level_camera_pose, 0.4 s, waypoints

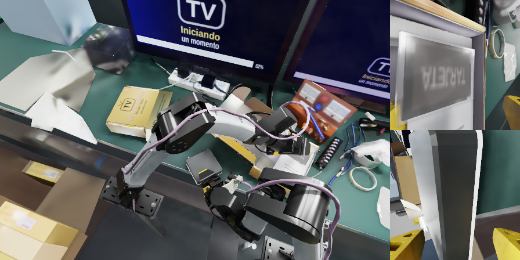R 31 737 275, -45 43 78, 21 90 -37, 60. L 348 670 354, 78 63 -5, 57 -73 -37, 84. Camera 750, 0 83 56, 100 0 0
R508684319455543578521590463060 L587668339578563495557427463084

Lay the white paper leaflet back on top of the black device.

R508684319456543579521590463017 L586667339582557492551421466042
